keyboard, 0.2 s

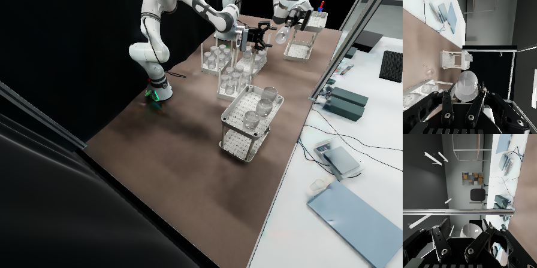R 383 462 969, 89 0 -45, 0 100 0, 88. L 468 471 1054, -52 14 -84, -6 -99 -13, 60. Camera 861, -6 82 57, 100 7 0

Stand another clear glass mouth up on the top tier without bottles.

L> d4 r1 s31 k5 e1 j2 x40
